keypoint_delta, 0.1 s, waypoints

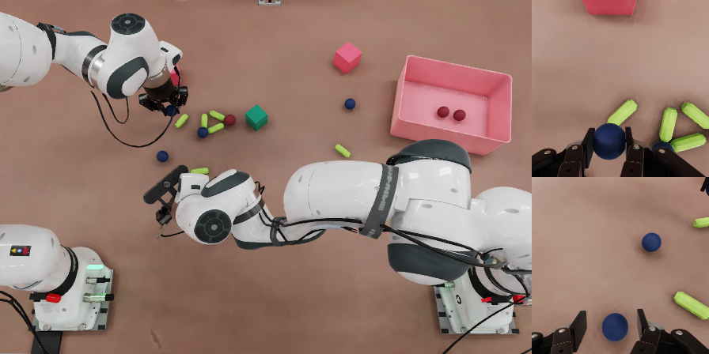R -260 965 310, -44 79 43, 70 1 72, 58. L -287 950 580, 1 100 2, 98 -1 20, 35. Camera 1032, 0 93 36, 100 0 0

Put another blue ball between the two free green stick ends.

R501500500497500497503500503 L550509535462501493533500499
